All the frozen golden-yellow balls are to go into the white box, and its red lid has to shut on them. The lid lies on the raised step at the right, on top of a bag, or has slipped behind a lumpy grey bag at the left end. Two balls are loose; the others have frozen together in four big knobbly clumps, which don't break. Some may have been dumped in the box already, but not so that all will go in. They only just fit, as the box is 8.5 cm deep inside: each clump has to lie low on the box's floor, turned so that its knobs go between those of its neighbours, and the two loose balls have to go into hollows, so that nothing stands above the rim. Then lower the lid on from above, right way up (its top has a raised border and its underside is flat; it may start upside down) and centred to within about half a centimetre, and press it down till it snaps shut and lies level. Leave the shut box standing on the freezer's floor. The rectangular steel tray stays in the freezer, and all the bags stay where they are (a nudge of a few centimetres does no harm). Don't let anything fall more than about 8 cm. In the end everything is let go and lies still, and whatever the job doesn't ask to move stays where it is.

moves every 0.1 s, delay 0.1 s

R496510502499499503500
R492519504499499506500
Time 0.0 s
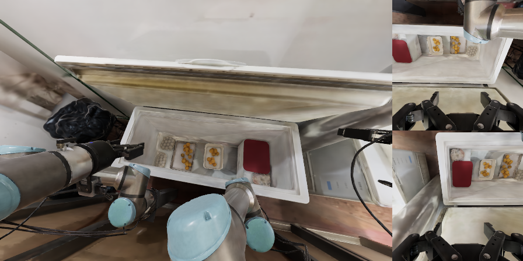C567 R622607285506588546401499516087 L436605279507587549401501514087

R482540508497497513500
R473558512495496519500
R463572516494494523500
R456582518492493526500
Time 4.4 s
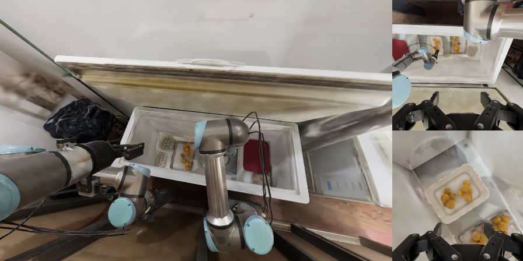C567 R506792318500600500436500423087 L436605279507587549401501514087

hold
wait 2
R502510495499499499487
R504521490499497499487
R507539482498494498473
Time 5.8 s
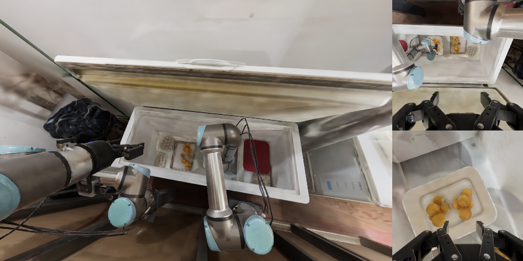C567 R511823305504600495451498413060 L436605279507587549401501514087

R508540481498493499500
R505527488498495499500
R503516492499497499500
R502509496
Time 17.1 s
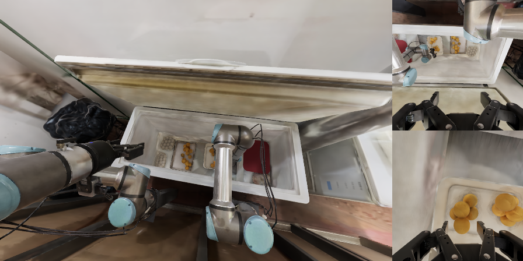C567 R523835325488599504504504400063 L436605279507587549401501514087

R500502499
R500502499
hold
hold
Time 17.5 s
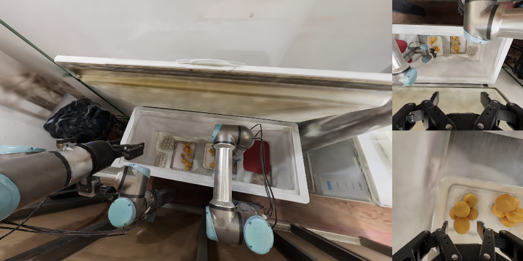C567 R523835325488599504505504400063 L436605279507587549401501514087

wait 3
R499513500500501498500
R498526500501502497500
R497535501501502497500
R496540501
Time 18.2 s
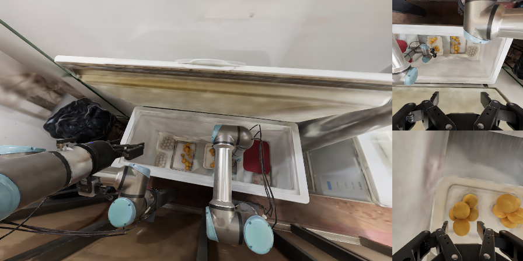C567 R523838325489599504505504400063 L436605279507587549401501514087

R496537501
R497533501
R497523501
R498515501
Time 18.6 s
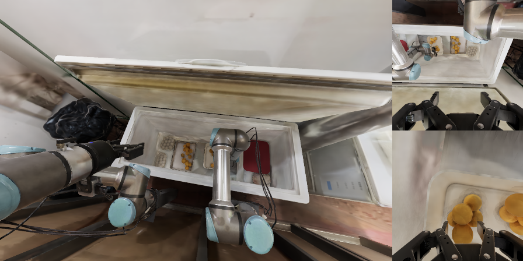C567 R522847325491599504504505400063 L436605279507587549401501514087

R499508500500500500460
R499504500500500500460
R500502500500500500460
hold
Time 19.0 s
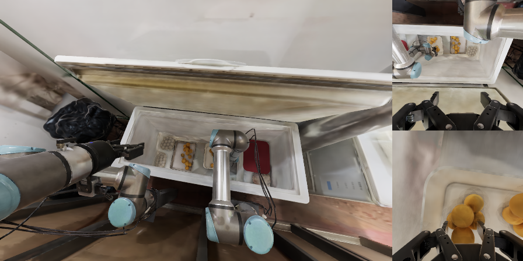C567 R522850325491599504503505400057 L436605279507587549401501514087

R500500500500500500460
R500500500500500500460
R500500500500500500460
R500500500500500500460
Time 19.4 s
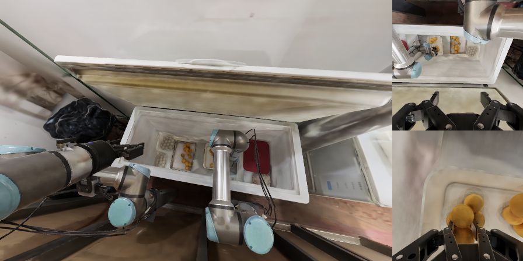C567 R522850325491599504503505400041 L436605279507587549401501514087

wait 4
R500487500
R500475500
R500450500
R500429502
R498419497501489499490
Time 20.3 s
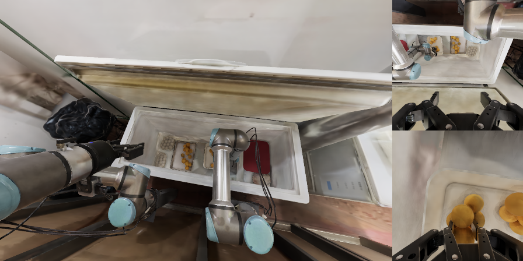C567 R522845325491600504503504400041 L436605279507587549401501514087

R495415491501479499490
R491433482501463498490
R488453475501451497490
R486472470501442496490
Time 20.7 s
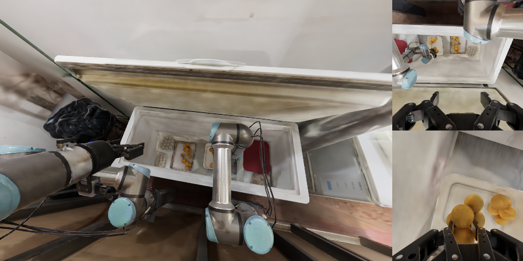C567 R521827323491600503519505402041 L436605279507587549401501514087

R485484468501437496490
R484492467501434497490
R484496466501433497490
R484499466500432498490
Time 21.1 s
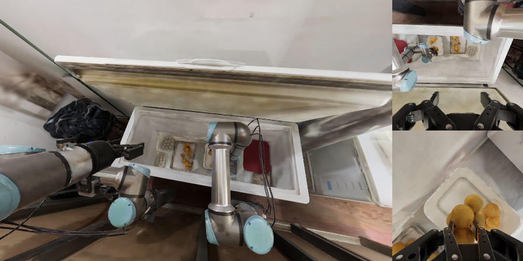C567 R517822315493600500565504424041 L436605279507587549401501514087

R484500466500432499490
R484502465499431499490
R484504465498431500490
R484505464498433500490
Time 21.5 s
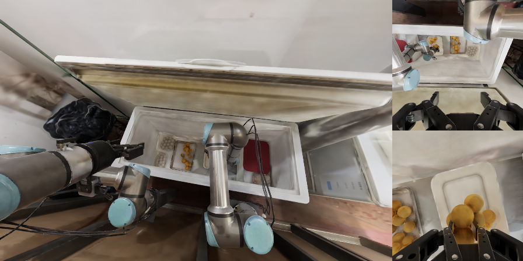C567 R513822307496600497596503471041 L436605279507587549401501514087

R485506465498435501490
R486506468498442501490
R488506472498448501490
R490505478498459501490
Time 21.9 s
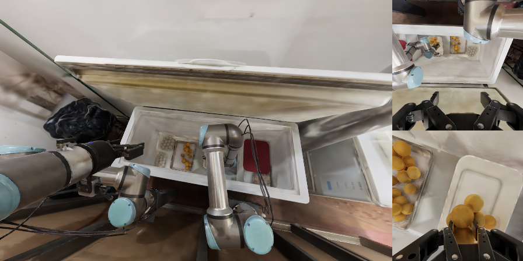C567 R510823299498600493597503524041 L436605279507587549401501514087

R492504482498467501490
R495503488499478501490
R497502492499487500490
R499501495499493500490
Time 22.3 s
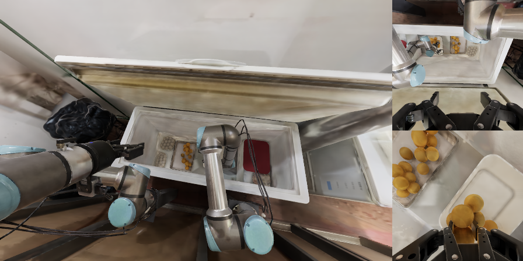C567 R507825294500600492586505552041 L436605279507587549401501514087

R500500497500497500490
hold
hold
hold
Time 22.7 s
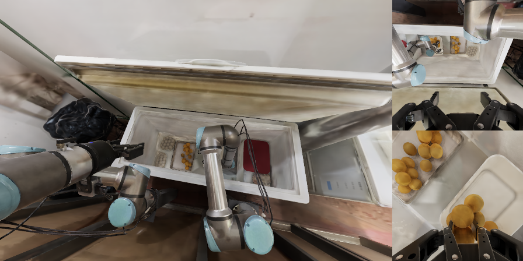C567 R507825294500600491583505555041 L436605279507587549401501514087

hold
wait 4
R500510501
R501519501
R501530501
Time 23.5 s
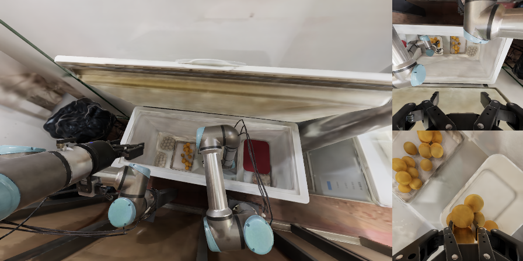C567 R507825293500600491583505555041 L436605279507587549401501514087

R501538501
R500541501
R500542501
R500540501
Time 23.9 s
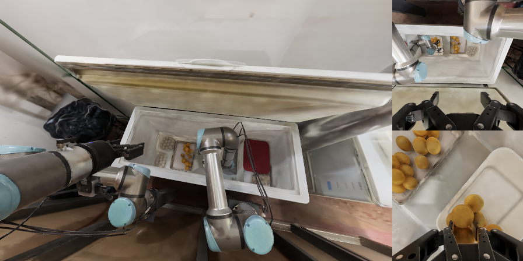C567 R508833293500600491583505555041 L436605279507587549401501514087

R500537501
R500534500
R500532500
R500528500
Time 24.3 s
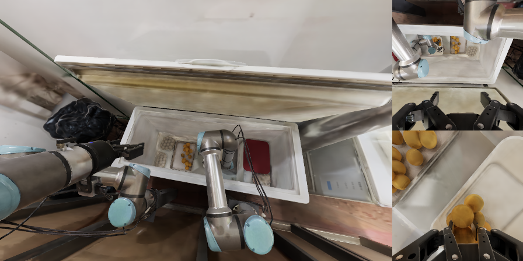C567 R508842293500600492583505555041 L436605279507587549401501514087

R500525500
R500517501
R500511501
R500506501
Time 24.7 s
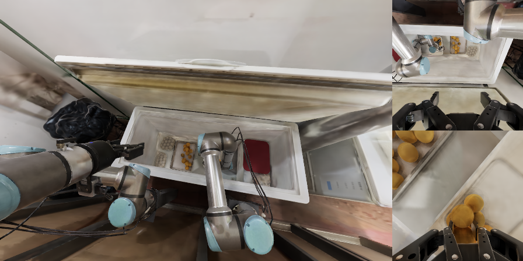C567 R508848293500600492583505555041 L436605279507587549401501514087

R500503500
R500502500
hold
hold
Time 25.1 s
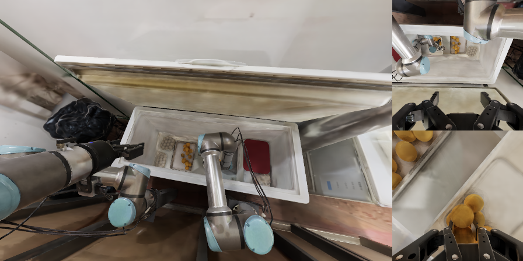C567 R508849293500600492583505555041 L436605279507587549401501514087

hold
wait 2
R500499500500501500514
R499499500500501500512
R499498500500501500512
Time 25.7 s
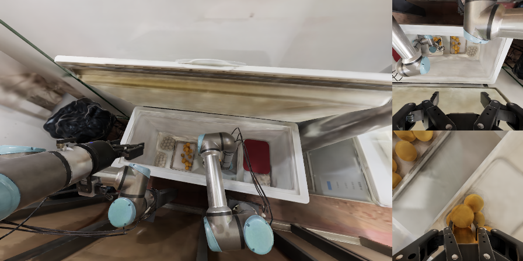C567 R508850293500600492583505555041 L436605279507587549401501514087

R500498501500501500512
R500483502500500500510
R500468504
R496446508
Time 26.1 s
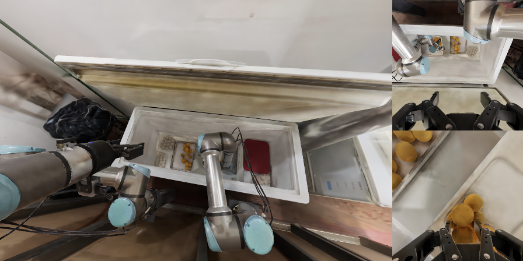C567 R508848293500600491584505554053 L436605279507587549401501514087

R492428511501500500500
R471433522501502498511
R451443531501503496511
R434461540501504494514
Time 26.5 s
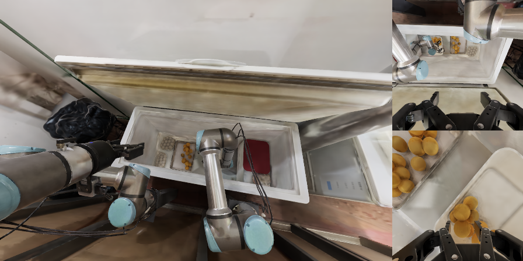C567 R505834296500600492584504554053 L436605279507587549401501514087

R422474546502504492514
R414486551502505491505
R410493552502505491500
R409501552502505491500
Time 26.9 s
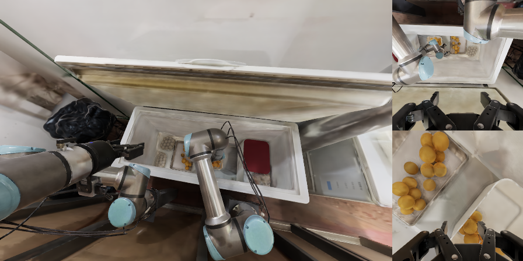C567 R488828306506600492586499551067 L436605279507587549401501514087

R408506552502505491500
R411512550502505492500
R415517546502505492500
R424518541502504493500
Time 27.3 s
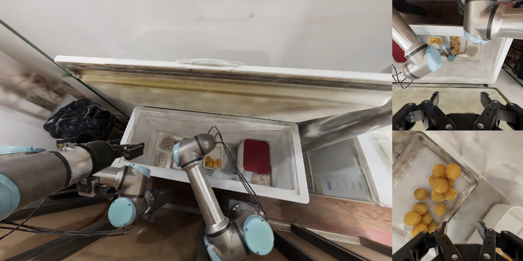C567 R467829319513599494588492547067 L436605279507587549401501514087

R433518536502503494500
R447516528502503495500
R458513522501502496500
R473509514501501497500
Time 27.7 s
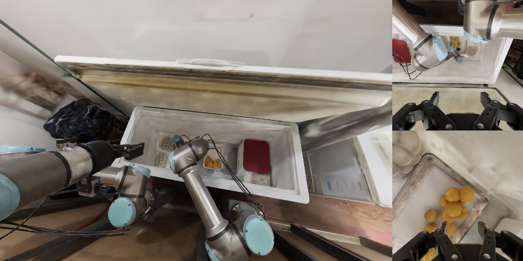C567 R450833329518598495589486544067 L436605279507587549401501514087

R483506508
R491503504
R496502502
R498501501
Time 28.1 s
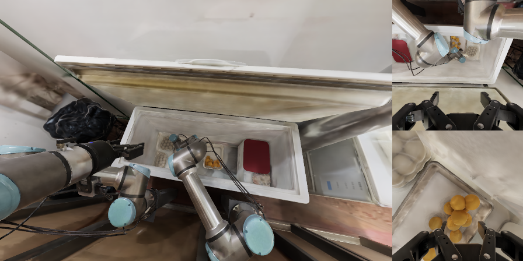C567 R445835331520598495589484543067 L436605279507587549401501514087

hold
hold
hold
hold
